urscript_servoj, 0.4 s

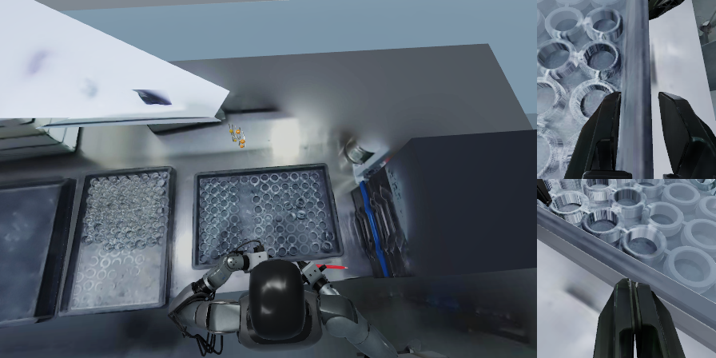R joints 31 -43 26 -37 10 2 2, 140 -90 47, 71 51 -48, 59 -81 1, 0. L joints -14 55 -30 -46 -19 41 -42, 143 15 64, 2 -79 -61, -100 -4 1, 26. Camera 73 33 1053, 37 -2 -93, -5 -100 1
servoj([0.5329, -0.7530, 0.4600, -0.6463, 0.1721, 0.0309, 0.0291]) # right
rq_move(255) # right
servoj([-0.2522, 0.9563, -0.5291, -0.7991, -0.3303, 0.7076, -0.7345]) # left
rq_move(173) # left

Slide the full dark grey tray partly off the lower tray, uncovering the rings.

servoj([0.5133, -0.7474, 0.4728, -0.5991, 0.1828, 0.0675, 0.0341]) # right
servoj([-0.2419, 0.9426, -0.5280, -0.7927, -0.2938, 0.6822, -0.6948]) # left
rq_move(255) # left
